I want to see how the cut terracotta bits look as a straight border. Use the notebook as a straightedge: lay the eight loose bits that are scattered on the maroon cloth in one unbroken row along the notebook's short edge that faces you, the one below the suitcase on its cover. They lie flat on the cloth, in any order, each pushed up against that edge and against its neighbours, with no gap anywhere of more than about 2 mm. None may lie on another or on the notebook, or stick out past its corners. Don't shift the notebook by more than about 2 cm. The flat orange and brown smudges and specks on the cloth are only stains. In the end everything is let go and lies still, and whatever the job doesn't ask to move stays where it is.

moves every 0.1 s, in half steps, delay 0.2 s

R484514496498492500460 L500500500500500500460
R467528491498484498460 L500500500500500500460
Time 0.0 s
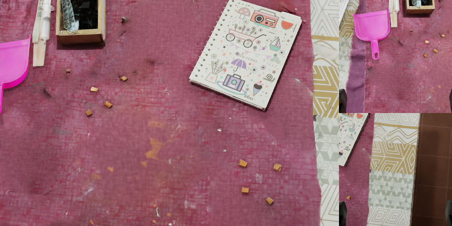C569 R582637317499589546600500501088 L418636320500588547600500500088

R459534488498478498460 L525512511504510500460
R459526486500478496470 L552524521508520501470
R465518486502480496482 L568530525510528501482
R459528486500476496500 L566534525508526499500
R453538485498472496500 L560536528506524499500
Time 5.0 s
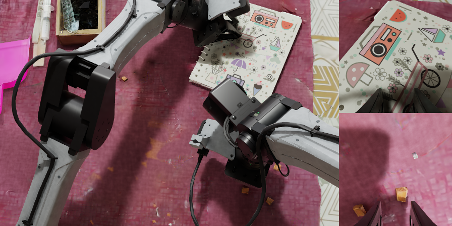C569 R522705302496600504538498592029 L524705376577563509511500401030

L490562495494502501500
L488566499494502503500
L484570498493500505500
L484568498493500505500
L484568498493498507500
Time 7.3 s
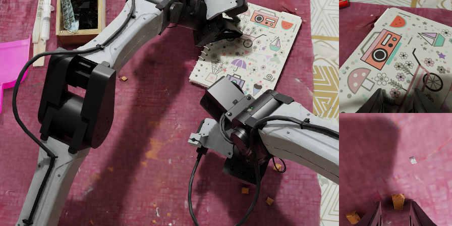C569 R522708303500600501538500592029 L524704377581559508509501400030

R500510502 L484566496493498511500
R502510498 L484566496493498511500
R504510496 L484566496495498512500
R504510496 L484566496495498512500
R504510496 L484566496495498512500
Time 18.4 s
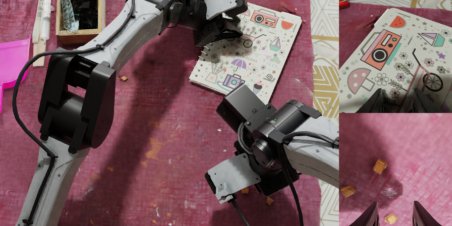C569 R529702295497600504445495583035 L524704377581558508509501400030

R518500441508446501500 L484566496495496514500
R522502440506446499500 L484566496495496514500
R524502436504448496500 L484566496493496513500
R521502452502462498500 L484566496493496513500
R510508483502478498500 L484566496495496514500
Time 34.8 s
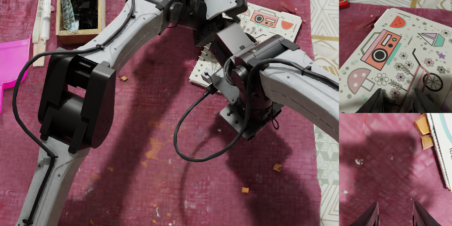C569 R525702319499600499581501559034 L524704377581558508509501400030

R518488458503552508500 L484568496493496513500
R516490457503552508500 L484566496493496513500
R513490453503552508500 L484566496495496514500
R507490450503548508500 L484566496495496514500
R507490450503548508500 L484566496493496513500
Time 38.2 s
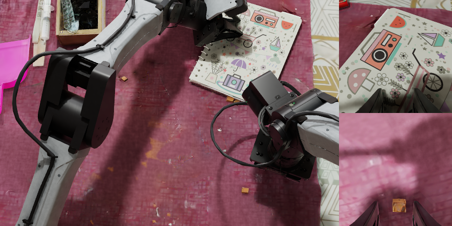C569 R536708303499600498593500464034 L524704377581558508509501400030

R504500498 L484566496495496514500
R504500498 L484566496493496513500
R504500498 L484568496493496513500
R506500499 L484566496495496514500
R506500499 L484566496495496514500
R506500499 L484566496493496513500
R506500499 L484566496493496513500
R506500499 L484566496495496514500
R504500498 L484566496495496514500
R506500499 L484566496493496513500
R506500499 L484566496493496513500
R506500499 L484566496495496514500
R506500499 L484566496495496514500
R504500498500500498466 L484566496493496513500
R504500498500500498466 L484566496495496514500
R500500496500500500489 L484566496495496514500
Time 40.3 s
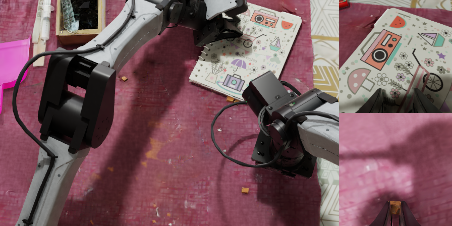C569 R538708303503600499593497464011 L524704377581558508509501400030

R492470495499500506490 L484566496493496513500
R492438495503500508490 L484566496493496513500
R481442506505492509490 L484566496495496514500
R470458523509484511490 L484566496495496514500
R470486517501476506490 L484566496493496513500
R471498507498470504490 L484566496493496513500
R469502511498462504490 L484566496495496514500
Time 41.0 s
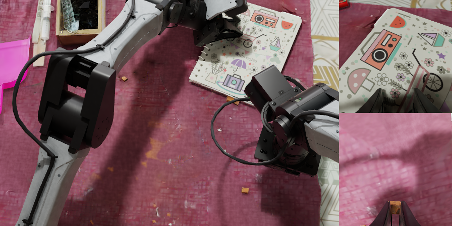C569 R537702303503600500596497470011 L524704377581558508509501400030

R470500515498454504490 L484566496495496514500
R468496521500450504490 L484566496495496514500
R468496523500446504490 L484566496493496513500
R468496523500444504490 L484566496493496513500
R470496523500444504490 L484566496495496514500
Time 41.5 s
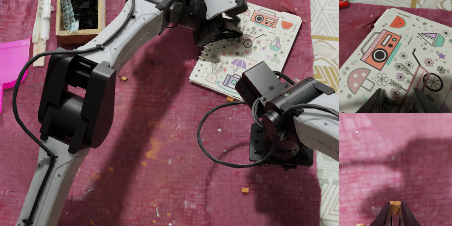C569 R534703305503600499600497494011 L524704377581558508509501400030

R470496523500444502490 L484566496495496514500
R470498521502444502490 L484566496493496513500
R470498521500444502490 L484566496493496513500
R470498521500444504490 L484566496495496514500
R467498525500444504490 L484566496495496514500
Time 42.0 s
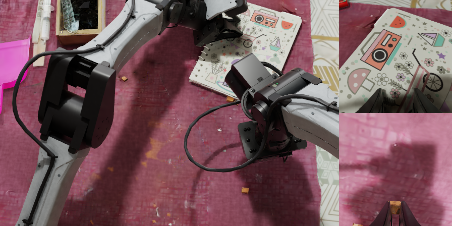C569 R531703309503600500596497529011 L524704377581558508509501400030

R468498521500442504490 L484566496493496513500
R468498521500442504490 L484566496493496513500
R468498521500442504490 L484566496495496514500
R468498521500444504490 L484566496495496514500
R468498521500442504490 L484566496493496513500
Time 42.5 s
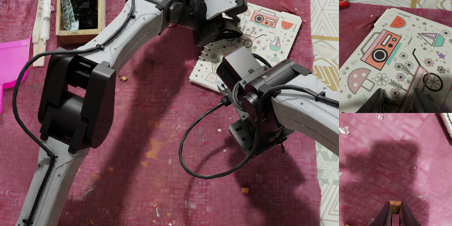C569 R528703314503600502581497559011 L524704377581558508509501400030

R466498519500442504490 L484566496493496513500
R466498519500442504490 L484566496495496514500
R466500519500444504490 L484566496495496514500
R468500519500444504490 L484566496493496513500
R468500519498444504490 L484566496493496513500
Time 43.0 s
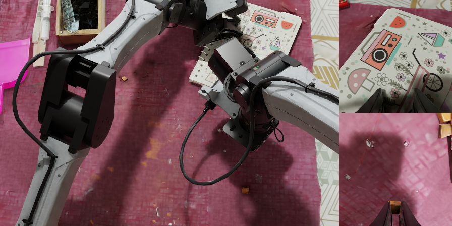C569 R525703317502600503560496580011 L524704377581558508509501400030

R466500519497442506490 L484566496495496514500
R472508521495458506490 L484566496495496514500
R480514522494474503490 L484568496493496513500
R484518521494488503490 L484568496493496513500
R486516519493494505490 L484566496495496514500
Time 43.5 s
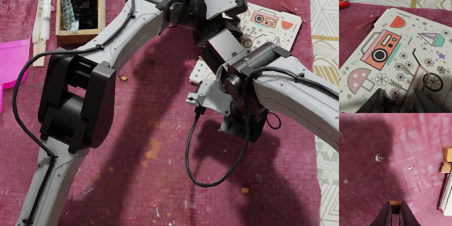C569 R522704322502600503535496594011 L524704377581558508509501400030

R488512519493498505490 L484566496495496514500
R490510521493502505490 L484566496493496513500
R490508515495502506490 L484568496493496513500
R490510515495502506490 L484566496495496514500
R488510515495502506490 L484566496495496514500
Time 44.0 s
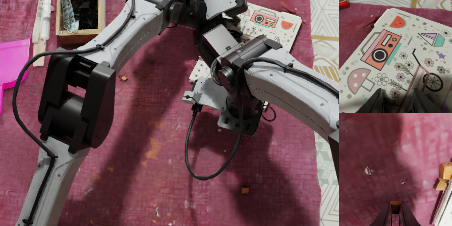C569 R522707324503600501533498594011 L524704377581558508509501400030

R488510515495502506490 L484568496493496513500
R489506509495500506490 L484566496493496513500
R491502507495500506490 L484566496495496514500
R491502505495502506490 L484566496495496514500
R491502505495502508490 L484568496493496513500
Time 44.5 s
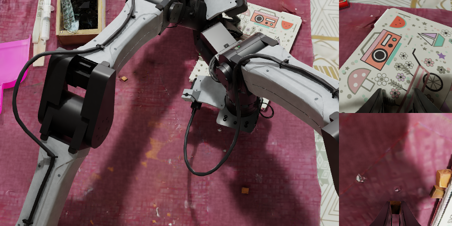C569 R521708326504600501533498594011 L524704377581558508509501400030

R491504505495502506490 L484566496493496513500
R491502505495502506490 L484566496495496514500
R489502505497502506490 L484566496495496514500
R489502505497502508490 L484566496493496513500
R489502505497502508490 L484566496493496513500
R492502503495502506490 L484566496495496514500
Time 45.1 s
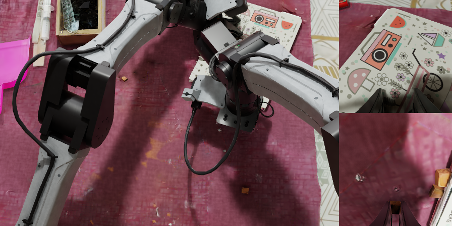C569 R521708326504600500533498594011 L524704377581558508509501400030

R492502503495502506490 L484566496495496514500
R489502505497502508490 L484566496493496513500
R489502505497502508490 L484566496493496513500
R489502505497502508490 L484566496495496514500
R492502503495502506490 L484566496495496514500
R492502503495502506490 L484566496493496513500
R489502505497502508490 L484566496493496513500
R489502505497502508490 L484566496495496514500
R490502503497502508490 L484566496495496514500
R492502503495502506490 L484566496493496513500
R492502503495502506490 L484566496493496513500
R489502505497502508490 L484566496495496514500
R489502505497502508490 L484566496495496514500
R490502503497502506490 L484566496493496513500
R492502503495502506490 L484568496493496513500
R492502503495502506519 L484566496495496514500
R489502505497502508519 L484566496495496514500
R489502505497502508514 L484566496495496514500
R489502505497502508500 L484568496493496513500
R492502503495502506500 L484568496493496513500
R492502503495502506500 L484566496495496514500
R489470507501502510500 L484566496495496514500
R487438511505502513500 L484566496493496513500
R485446486507494513500 L484568496493496513500
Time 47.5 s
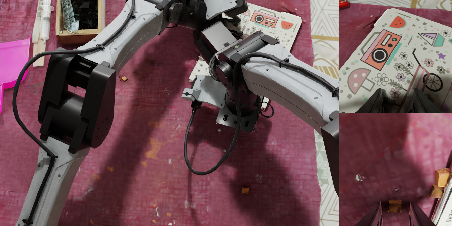C569 R522707325505600499533499594029 L524704377581558508509501400030

R481458466511486515500 L484566496495496514500
R486480438509478515500 L484566496495496514500
R485498424503474510500 L484566496493496513500
R486502440501480508500 L484566496493496513500
R488508479495490506500 L484566496495496514500
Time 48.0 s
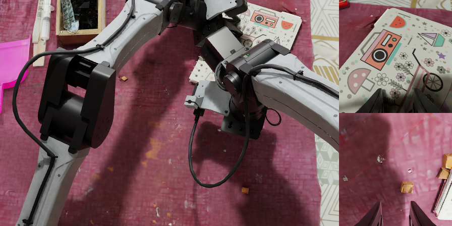C569 R522703318502600504526496596029 L524704377581558508509501400030

R491512507492498503500 L484566496495496514500
R492518517490500503500 L484566496493496513500
R490520519490500503500 L484568496493496513500
R490516515492502503500 L484566496495496514500
R490508515493502505500 L484566496495496514500
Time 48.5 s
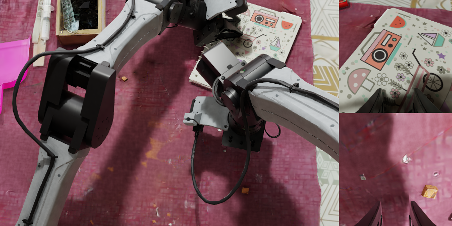C569 R522707317503600501522498598029 L524704377581558508509501400030

R490504517495502506500 L484566496493496513500
R490502519495500506500 L484566496493496513500
R490502521497500506500 L484566496495496514500
R488502521497500506500 L484566496495496514500
R490500521495502508500 L484566496495496514500
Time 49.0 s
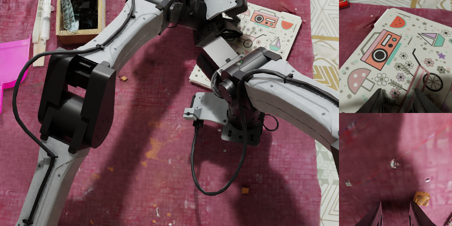C569 R522708320504600501522499598029 L524704377581558508509501400030

R490500519495502506500 L484568496493496513500
R491502513495502506500 L484568496493496513500
R489502507497500506500 L484566496495496514500
R490502503495500508500 L484566496495496514500
R490502503495500508500 L484566496493496513500
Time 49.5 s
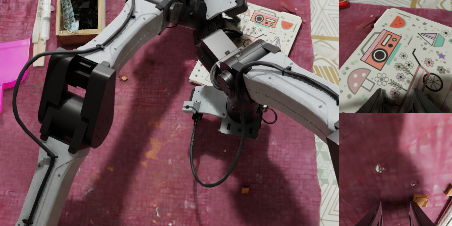C569 R522707322504600501522499597029 L524704377581558508509501400030

R490502503497500506500 L484568496493496513500
R492502503497502506500 L484566496495496514500
R492502503497502506500 L484566496495496514500
R492502501495502506500 L484566496493496513500
R492502501495502506500 L484566496493496513500
R490502503495502508500 L484566496495496514500
R490502503497502508500 L484566496495496514500
R490502503497502506500 L484566496493496513500
R492502503495502506500 L484566496493496513500
R492502501495502506500 L484566496495496514500
R490502503497502508500 L484566496495496514500
R490502503497502508500 L484568496493496513500
R492502501495502506500 L484566496493496513500
R492502501495502506500 L484566496495496514500
R492502503495502506500 L484566496495496514500
R490502503497502508500 L484566496493496513500
R490502503497502508500 L484566496493496513500
R492502501495502506500 L484566496495496514500
R492502501495502506500 L484566496495496514500
R490502503495502506500 L484566496493496513500
R490502503497502508500 L484566496493496513500
R489504509495510510500 L484566496495496514500
R489506513493516511500 L484566496495496514500
R488508515493518513500 L484568496493496513500
R484506517495524514500 L484566496493496513500
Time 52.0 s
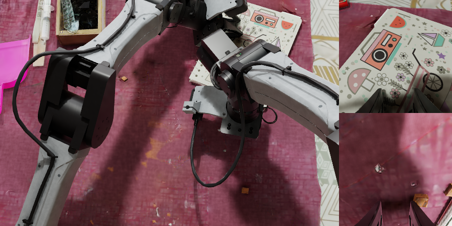C569 R522708323504600500523499597029 L524704377581558508509501400030

R480502516495530512500 L484566496495496514500
R481502514495526512500 L484566496495496514500
R482502516495520510500 L484566496495496514500
R486500517493514509500 L484566496493496513500
R486502515493510509500 L484566496493496513500
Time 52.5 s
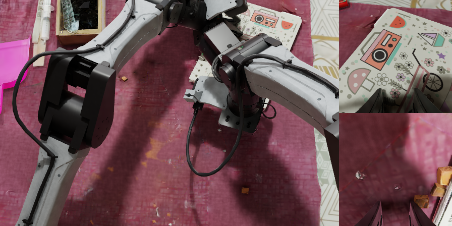C569 R522708326503600500535499594029 L524704377581558508509501400030

R487502513495508510500 L484566496495496514500
R485502513495506512500 L484566496495496514500
R485502511495514510500 L484566496493496513500
R485502507493522509500 L484566496493496513500
R488504503493530509500 L484566496495496514500
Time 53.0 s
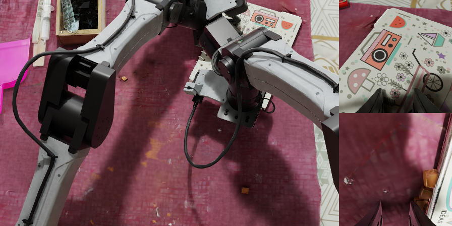C569 R522708329503600500538499592029 L524704377581558508509501400030

R487504505495534510500 L484566496495496514500
R487502509495528510500 L484566496493496513500
R487502511495520510500 L484566496493496513500
R487502511495512510500 L484566496495496514500
R489502511495508510500 L484566496495496514500
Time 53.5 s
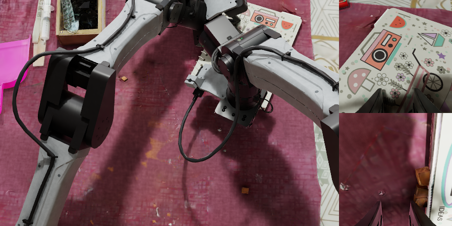C569 R522708329503600500549499587029 L524704377581558508509501400030

R489502509495508510500 L484566496493496513500
R489502509497508510500 L484566496493496513500
R489502509497506508500 L484566496495496514500
R491502507497506508500 L484566496495496514500
R491502507497506508500 L484566496493496513500
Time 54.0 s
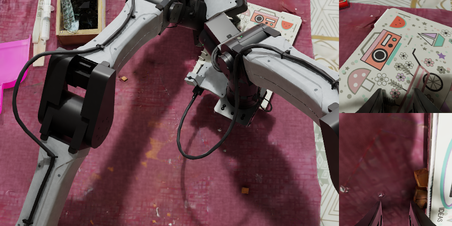C569 R521708329502600499550500587029 L524704377581558508509501400030

R491502507497506508500 L484566496493496513500
R491502507495506508500 L484566496495496514500
R491502507495506508500 L484566496495496514500
R491502509497506508500 L484566496493496513500
R489502509497506508500 L484566496493496513500
R491502507497506508500 L484566496495496514500
R491502507497506508500 L484566496495496514500
R491502507497506508500 L484566496493496513500
R491502507497506508500 L484566496493496513500
R491502507497506508500 L484566496495496514500
R491502507497506508500 L484566496495496514500
R493500505497504506500 L484566496493496513500
R496500504 L484568496493496513500
R498502504 L484566496495496514500
L484566496495496514500
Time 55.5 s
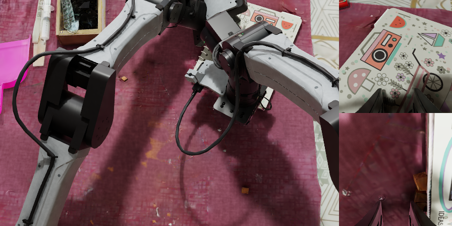C569 R520708329499600497552503585029 L524704377581558508509501400030

L484566496493496513500
R505492490504500502506 L484566496493496513500
R510484479506500503506 L484566496495496514500
R522462462504498500500 L484566496495496514500
R533442449500498498500 L484566496493496513500
R517444449502512500500 L484566496493496513500
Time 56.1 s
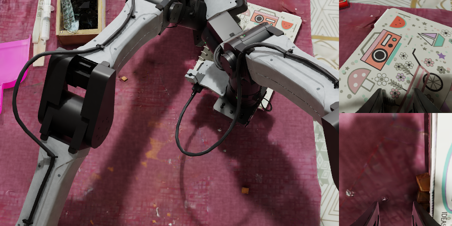C569 R521707326497600497552504585034 L524704377581558508509501400030

R499460454508526505500 L484566496495496514500
R493482445504538504500 L484566496495496514500
R492492437500544504500 L484566496495496514500
R490490435499548506500 L484566496493496513500
R488488437499550506500 L484568496493496513500
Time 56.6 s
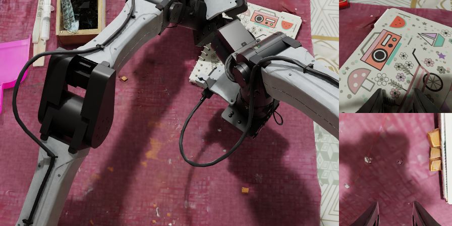C569 R523702318497600498568504574034 L524704377581558508509501400030

R488486435499550508500 L484566496495496514500
R486488434499550508500 L484566496495496514500
R489490433497550508500 L484568496493496513500
R488490435497552508500 L484566496493496513500
R488492435499552508500 L484566496495496514500
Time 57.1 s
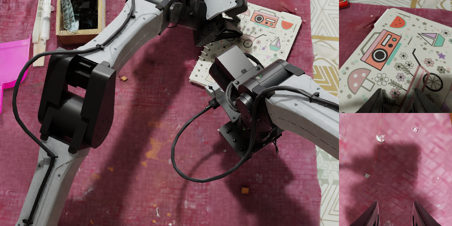C569 R522702309495600499585505552034 L524704377581558508509501400030

R488492435499552508500 L484566496495496514500
R491492433499552508500 L484566496493496513500
R492494435499552508500 L484566496493496513500
R494494435499552508500 L484566496495496514500
R496496437499552506500 L484566496495496514500
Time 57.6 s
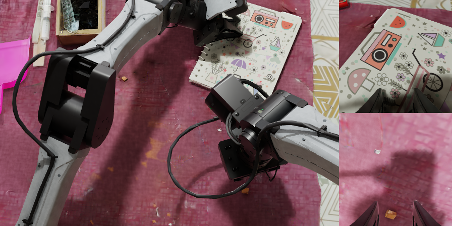C569 R521702299492600502597507522034 L524704377581558508509501400030

R496496437499554506500 L484566496493496513500
R496498439499554506500 L484566496493496513500
R499508468498540500500 L484566496495496514500
R500516496498528496500 L484566496495496514500
R503520510497516492500 L484566496493496513500
